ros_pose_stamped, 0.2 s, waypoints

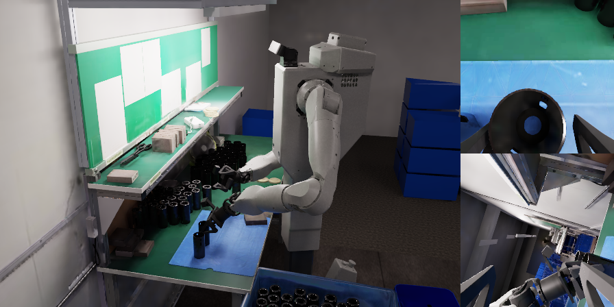R 401 -70 211, 68 69 24, 33 0 -94, 75. L 479 159 83, 67 -24 -70, -34 -94 0, 65. Camera 557 1793 1029, -11 -93 -34, -99 11 0
right_pose: {position: {x: 0.4014, y: -0.0699, z: 0.2110}, orientation: {x: -0.595, y: 0.164, z: -0.383, w: 0.687}}
right_gripper: {position: 0.0755}
left_pose: {position: {x: 0.4786, y: 0.1589, z: 0.0833}, orientation: {x: 0.908, y: -0.159, z: 0.382, w: 0.067}}
left_gripper: {position: 0.0650}

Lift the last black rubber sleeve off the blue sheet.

right_pose: {position: {x: 0.4019, y: -0.0699, z: 0.2118}, orientation: {x: -0.596, y: 0.164, z: -0.383, w: 0.687}}
right_gripper: {position: 0.0762}
left_pose: {position: {x: 0.4730, y: 0.1459, z: 0.1291}, orientation: {x: 0.907, y: -0.157, z: 0.384, w: 0.068}}
left_gripper: {position: 0.0660}
